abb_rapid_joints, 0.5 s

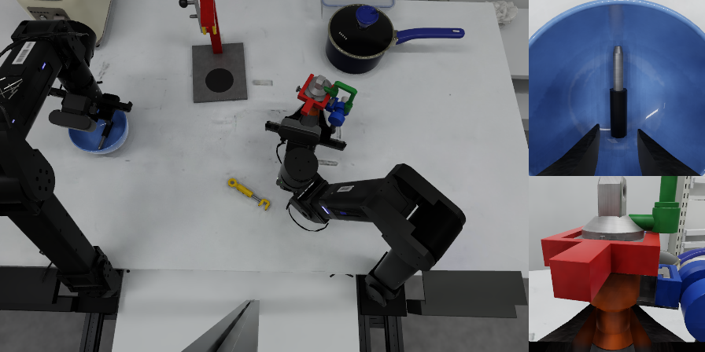R joints 46 101 34 75 63 -8, 368 -144 112, 96 -28 0, -28 -96 1, 26. L joints 4 112 95 -77 -5 -167, 356 334 58, -10 8 -99, 19 98 6, 27. Camera -10 -33 769, 31 -1 -95, 1 -100 1
T_ROB_R: MoveAbsJ [46.4,100.9,33.8,74.5,63.0,-7.6], vmax, fine, tool0;
T_ROB_R: g_MoveTo 25.8;
T_ROB_L: MoveAbsJ [4.3,112.5,95.0,-76.8,-4.8,-166.6], vmax, fine, tool0;
T_ROB_L: g_MoveTo 26.5;

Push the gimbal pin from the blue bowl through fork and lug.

T_ROB_R: g_MoveTo 0.0;
T_ROB_L: MoveAbsJ [4.9,110.4,89.1,-71.0,-4.1,-166.0], vmax, fine, tool0;
T_ROB_L: g_MoveTo 26.3;
